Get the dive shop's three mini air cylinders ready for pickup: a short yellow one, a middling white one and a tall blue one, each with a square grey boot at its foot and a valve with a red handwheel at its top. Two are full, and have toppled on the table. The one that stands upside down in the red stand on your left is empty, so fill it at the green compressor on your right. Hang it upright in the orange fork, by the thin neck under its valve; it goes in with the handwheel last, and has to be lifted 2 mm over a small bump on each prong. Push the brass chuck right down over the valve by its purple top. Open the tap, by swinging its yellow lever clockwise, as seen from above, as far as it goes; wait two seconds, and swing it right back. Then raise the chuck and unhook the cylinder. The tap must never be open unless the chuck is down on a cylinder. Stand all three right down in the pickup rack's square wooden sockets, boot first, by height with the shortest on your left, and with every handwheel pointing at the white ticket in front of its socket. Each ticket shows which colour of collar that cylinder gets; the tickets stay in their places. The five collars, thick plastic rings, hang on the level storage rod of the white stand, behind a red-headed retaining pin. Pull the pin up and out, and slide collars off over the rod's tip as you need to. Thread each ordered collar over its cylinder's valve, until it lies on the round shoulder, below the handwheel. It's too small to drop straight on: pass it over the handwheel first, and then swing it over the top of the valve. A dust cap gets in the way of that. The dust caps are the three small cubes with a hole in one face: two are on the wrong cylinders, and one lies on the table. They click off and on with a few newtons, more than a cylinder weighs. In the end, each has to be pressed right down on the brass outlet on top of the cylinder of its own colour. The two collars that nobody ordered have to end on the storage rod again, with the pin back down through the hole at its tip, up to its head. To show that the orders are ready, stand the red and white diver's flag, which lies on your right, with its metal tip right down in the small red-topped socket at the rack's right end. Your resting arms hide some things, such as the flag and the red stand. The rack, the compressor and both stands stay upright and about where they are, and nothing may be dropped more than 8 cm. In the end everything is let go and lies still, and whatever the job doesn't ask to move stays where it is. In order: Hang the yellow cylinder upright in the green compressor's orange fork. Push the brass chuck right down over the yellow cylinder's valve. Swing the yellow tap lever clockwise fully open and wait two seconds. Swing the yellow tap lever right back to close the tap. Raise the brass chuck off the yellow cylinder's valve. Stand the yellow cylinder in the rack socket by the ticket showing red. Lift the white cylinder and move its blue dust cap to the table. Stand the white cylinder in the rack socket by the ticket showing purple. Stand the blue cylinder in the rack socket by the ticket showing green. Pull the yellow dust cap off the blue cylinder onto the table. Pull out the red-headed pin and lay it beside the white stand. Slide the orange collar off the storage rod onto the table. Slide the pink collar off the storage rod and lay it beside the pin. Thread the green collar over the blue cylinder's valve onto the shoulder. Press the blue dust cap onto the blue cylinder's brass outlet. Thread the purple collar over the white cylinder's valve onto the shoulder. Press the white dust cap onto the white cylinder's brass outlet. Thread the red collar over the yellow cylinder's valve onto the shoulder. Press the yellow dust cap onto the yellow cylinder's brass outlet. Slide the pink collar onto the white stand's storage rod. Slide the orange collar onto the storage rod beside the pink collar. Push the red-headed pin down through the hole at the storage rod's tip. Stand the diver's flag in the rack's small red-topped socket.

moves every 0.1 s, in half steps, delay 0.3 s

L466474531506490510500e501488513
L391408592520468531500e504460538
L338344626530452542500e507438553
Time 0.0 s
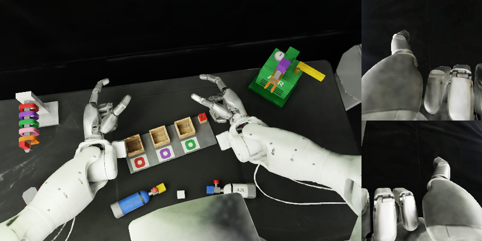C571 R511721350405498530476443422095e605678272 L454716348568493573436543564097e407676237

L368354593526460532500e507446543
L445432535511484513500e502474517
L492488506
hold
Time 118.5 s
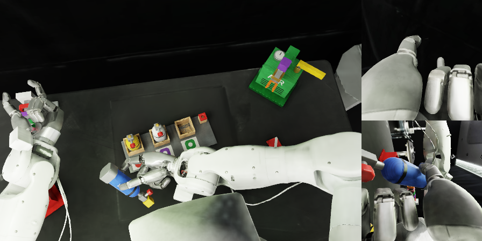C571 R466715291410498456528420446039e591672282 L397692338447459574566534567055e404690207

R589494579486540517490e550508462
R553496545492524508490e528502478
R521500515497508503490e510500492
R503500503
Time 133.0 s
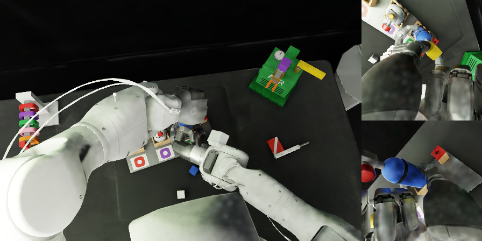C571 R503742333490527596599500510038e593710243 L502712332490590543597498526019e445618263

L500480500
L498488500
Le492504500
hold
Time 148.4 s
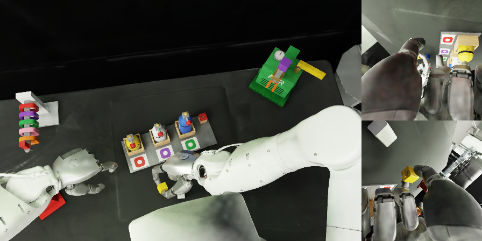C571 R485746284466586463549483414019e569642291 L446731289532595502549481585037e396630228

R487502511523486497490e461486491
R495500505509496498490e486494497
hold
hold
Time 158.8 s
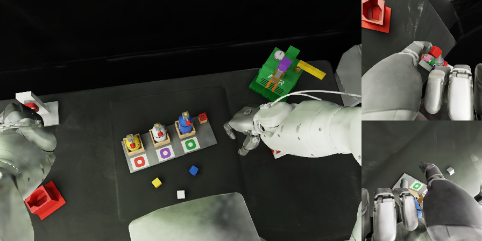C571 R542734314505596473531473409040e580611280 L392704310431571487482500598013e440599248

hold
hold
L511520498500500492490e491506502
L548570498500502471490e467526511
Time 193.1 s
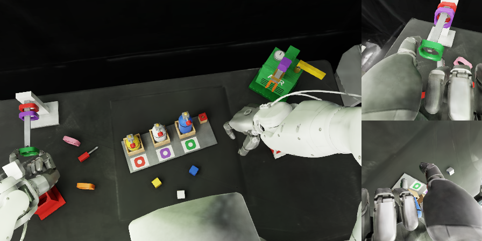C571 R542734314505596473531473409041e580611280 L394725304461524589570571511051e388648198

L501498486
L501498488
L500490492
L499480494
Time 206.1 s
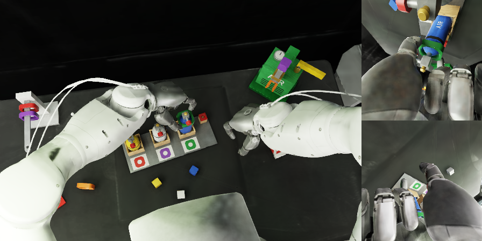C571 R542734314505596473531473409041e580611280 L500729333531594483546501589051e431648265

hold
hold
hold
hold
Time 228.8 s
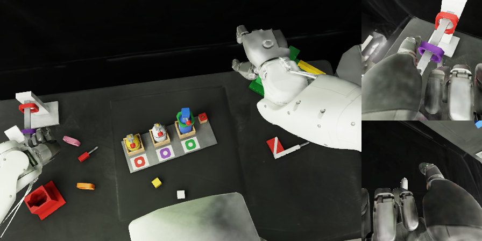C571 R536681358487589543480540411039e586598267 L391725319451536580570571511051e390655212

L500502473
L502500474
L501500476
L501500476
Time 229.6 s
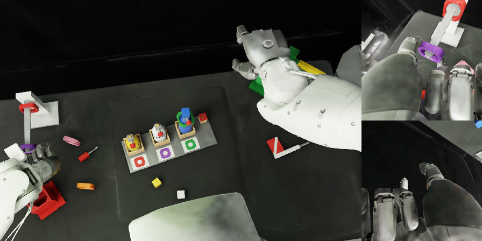C571 R536681358487589543480540411039e586598267 L393725308451536580570571511051e389653204

L502500484
L500500484
L499498485
L501496486
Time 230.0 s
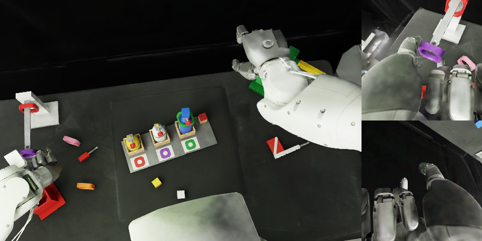C571 R536681358487589543480540411039e586598267 L394726304451536580570571511051e388652201

L501494488
L498496489
L499490487
L502484484
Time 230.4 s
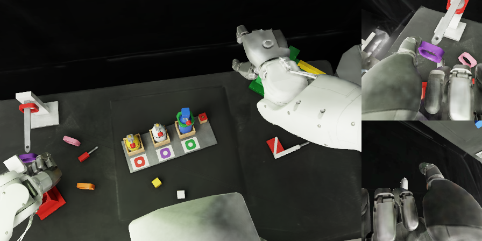C571 R536681358487589543480540411039e586598267 L394725302451536580570571511051e388651198

L502482484
L500480484
L498488489
L498498498
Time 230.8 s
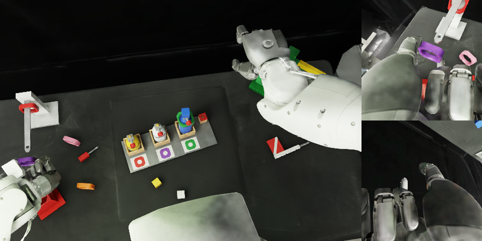C571 R536681358487589543480540411039e586598267 L395722299451535580570571511051e388650195

hold
hold
L504500501502504502490e500500500
L517498506504514509490e500500500
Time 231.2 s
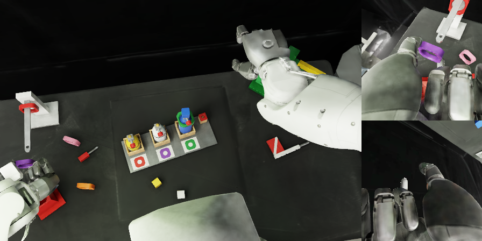C571 R536681358487589543480540411039e586598267 L395721297451535580570571511051e389649193

L535498508507526516490e500500500
L549498509508534520490e500500502
L559498509508540520490e500500502
L566496507510542521490e500500502
L563498502508538518490e500498502
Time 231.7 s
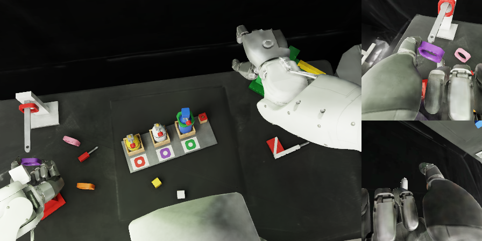C571 R536681358487589543480540411039e586598267 L401720299462527589563578503051e389650193

L552498497505532513490e500498502
L533498499504520509490e500496502
L510500500501506504490e499498504
hold
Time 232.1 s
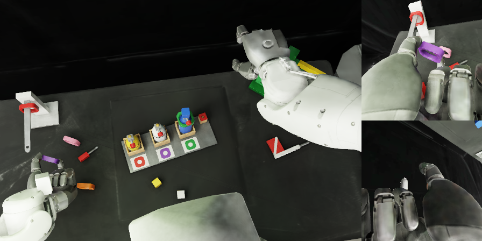C571 R536681358487589543480540411039e586598267 L414720299486518597551586492051e389650193

hold
hold
hold
L502500500e500500500
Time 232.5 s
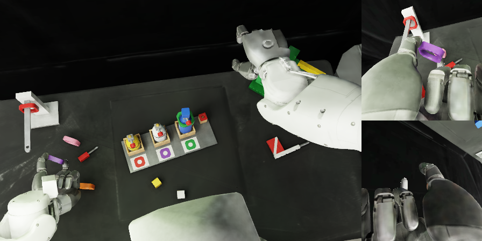C571 R536681358487589543480540411039e586598267 L415720299488517598549587491051e388650193

L505498503502504502490e500500502
L510496508503506505490e499502506
L514496511505510505490e499502512
L519494517506512508490e499502514
L524492522506514510490e500502520
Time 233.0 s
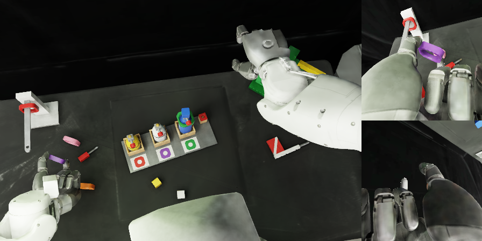C571 R536681358487589543480540411039e586598267 L417719300490516598547588490051e388650194

L530492523508518512490e499504522
L536490524509522514490e501504525
L541488526511524517490e500502529
L547488527513526517490e501502531
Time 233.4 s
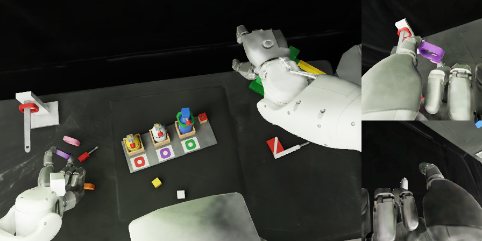C571 R536681358487589543480540411039e586598267 L421718304501511599540591490051e388650198

L551486528512528519490e502502535
L555486527514530522490e502502537
L562484526516532522490e503500540
L566484525515534524490e505498542
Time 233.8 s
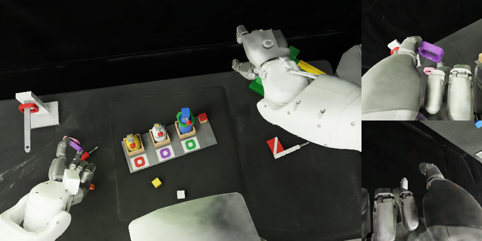C571 R536681358487589543480540411039e586598267 L431715310519503598525597492051e389651204

L571484522517536526490e506498544
L574486519518540529490e508496545
L577488515518542529490e510494547
L579490512520542531490e514492548
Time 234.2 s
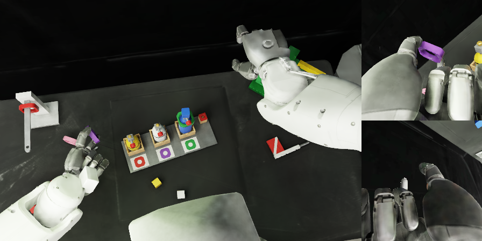C571 R536681358487589543480540411039e586598267 L445712315543498590505600500051e390651213

L581490506521542533490e515490551
L580494500521544533490e518486549
L581496496523544536490e520484550
L579500493525546536490e522484550
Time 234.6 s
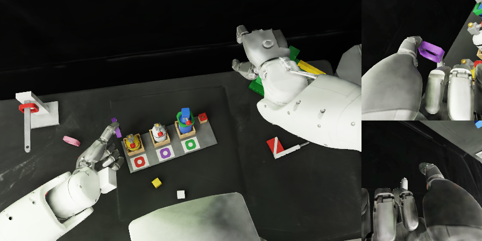C571 R536681358487589543480540411039e586598267 L463710317573500569481596520051e393648224

L574504488524546538490e524480548
L571508483526546541490e526478547
L566512482528548541490e530476548
L560514479528548541490e531474546
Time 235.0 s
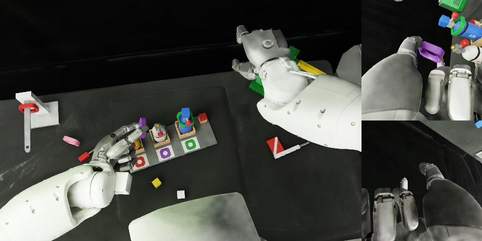C571 R536681358487589543480540411039e586598267 L478710316589511545468585542051e397645233

L554518477527546543490e534472542
L546522478529546543490e536472541
L540522476529548543490e538470539
L532524478529546543490e539468535
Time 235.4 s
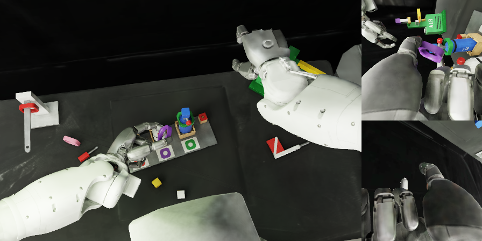C571 R536681358487589543480540411039e586598267 L490713311592534517464561570051e404640243

L525526481531546544490e542468534
L516528483532546542490e542468532
L509526488532546542490e545468529
L504524491534544542490e546468525
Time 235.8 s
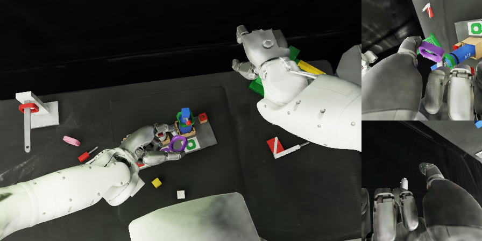C571 R536681358487589543480540411039e586598267 L497718307578562497478532592051e412633251

L499524494532544542490e546468523
L494522499532544540490e547470521
L489518502532544540490e546470516
L489516504530542538490e546470514
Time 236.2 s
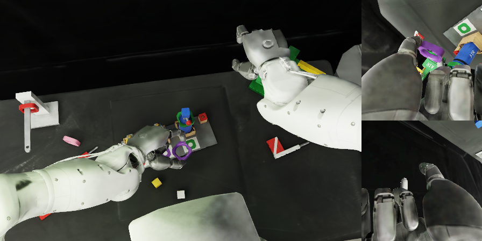C571 R536681358487589543480540411039e586598267 L498724305553585493505505600051e421627256

L486514507529540537490e546472512
L483510511529540535490e545472510
L481506512527540533490e544474506
L482504514526538532490e542476505
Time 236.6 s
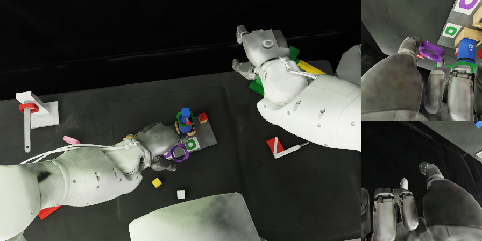C571 R536681358487589543480540411039e586598267 L496727306525597502538488592051e431620259

L482502516526536530490e540478503
L482500514524534528490e539480501
L484496515521532527490e537480500
L484494517519530525490e535482500
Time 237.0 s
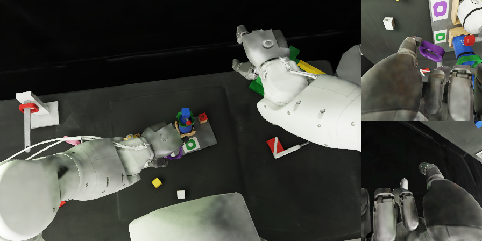C571 R536681358487589543480540411039e586598267 L491728309504598518566484574051e440615260

L484494515517528524490e533484499
L487494513516526522490e529486498
L487494513514524520490e527490498
L489494512513520517490e523490497
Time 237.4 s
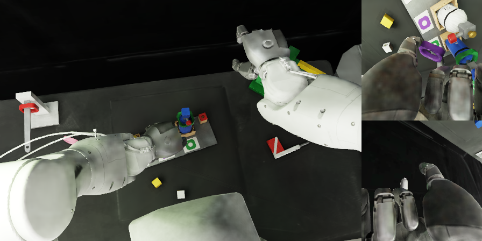C571 R536681358487589543480540411039e586598267 L488727312492594532583489554051e447612260

L492494510511518515490e521492499
L492496508508516512490e517494498
L494496507506512508490e513496499
L497498505505508505490e509496498
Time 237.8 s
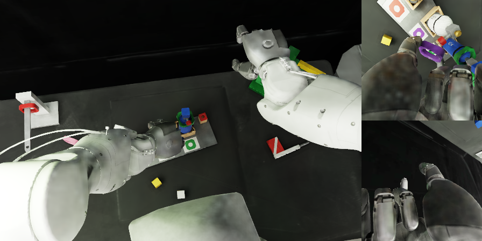C571 R536681358487589543480540411039e586598267 L486726314485589543592496539051e452609260

L497498503e506498499
Le502498498
hold
hold
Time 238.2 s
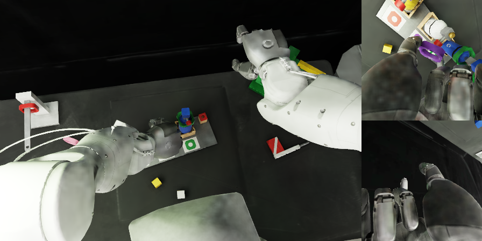C571 R536681358487589543480540411039e586598267 L485725316485587547594499533051e454609260

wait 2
L498500510503500503490
L495502521507500504490
L493502523511500505490e466514505
L491502521511500505490e454516504
L491500521506498501490
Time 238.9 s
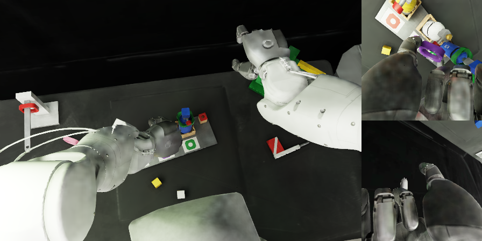C571 R536681358487589543480540411039e586598267 L484725318483585549594499533051e453609260

L494500519
L494502517498500498490e463518502
L495502515497500497490e452522502
L492502510488494489490
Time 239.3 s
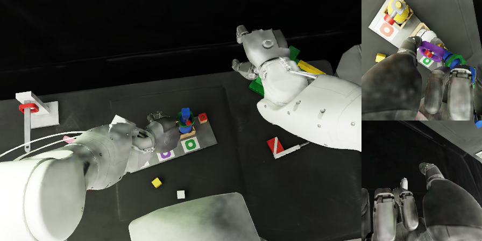C571 R536681358487589543480540411039e586598267 L483725322481582554594499534051e448612261

L494504507480492481490
L497506505479492477490
L497506503481490477490
L497506503482486478490
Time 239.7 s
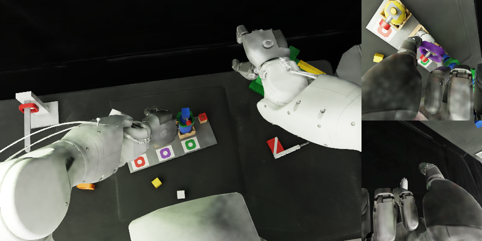C571 R536681358487589543480540411039e586598267 L482726325487588546593495537051e441616261

L498504502483486476490
L498504502483486476490
L495506503484484478490
L498506502484484478490
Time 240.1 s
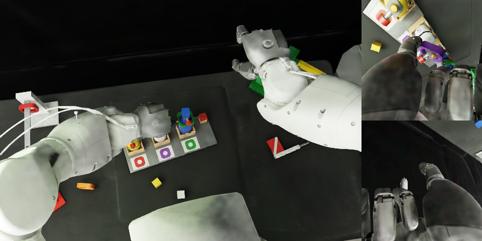C571 R536681358487589543480540411039e586598267 L481727326500595532587484546051e434622262

L498506500482482478490
L498506500482482480490
L498508500484482482490
L498508498484480482490
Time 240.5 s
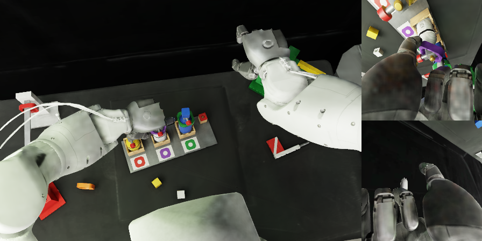C571 R536681358487589543480540411039e586598267 L481728326514597520576476561051e428629261

L498506498482480482490
L498506498482480482490
L498508498481480483490
L498508498481480485490
